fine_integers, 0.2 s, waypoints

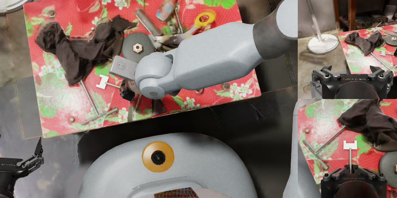R 409 63 12, 17 30 -94, 87 -49 0, 7. L 306 336 133, 80 -19 -57, -25 -97 -3, 102. Camera 147 35 1113, 19 -4 -98, -20 -98 0
40938,6280,1203,-25334,-14769,-4508,661,30639,33620,13286,26818,-3689,14030,10180

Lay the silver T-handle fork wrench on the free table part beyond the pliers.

40904,6262,2269,-25335,-14760,-4513,0,30639,33620,13286,26818,-3689,14030,10180
